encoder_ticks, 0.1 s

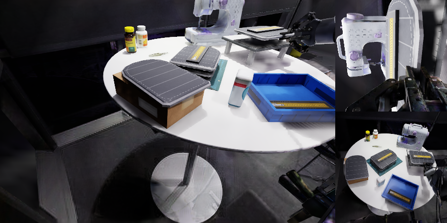R joints -50 19 22 -132 150 140 101, 611 -244 122, 94 -9 -33, -32 3 -95, 15. Camera 289 508 273, 64 -44 -63, -54 -84 4
1483,2268,2303,544,3759,3643,3193,15

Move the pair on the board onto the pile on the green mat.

1492,2246,2330,533,3693,3657,3237,0
